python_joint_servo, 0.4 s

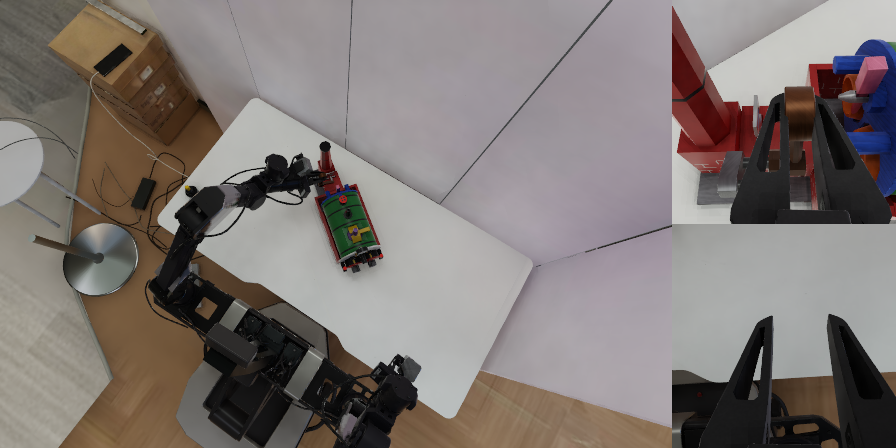R joints -3 57 -45 37 -1 1, 182 -343 271, 68 -5 -73, -7 -100 1, 29. L joints -14 133 -74 -35 -24 9, 537 127 170, 71 -59 -39, -64 -77 1, 14. Camera 165 -159 1323, 22 14 -97, 53 -85 0
right.servo_j([-0.051, 0.988, -0.781, 0.642, -0.013, 0.016])
right.gripper.move(0.029)
left.servo_j([-0.242, 2.329, -1.285, -0.616, -0.417, 0.158])
left.gripper.move(0.014)

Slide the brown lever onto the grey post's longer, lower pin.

right.gripper.move(0.030)
left.servo_j([-0.212, 2.344, -1.321, -0.596, -0.429, 0.169])
left.gripper.move(0.000)
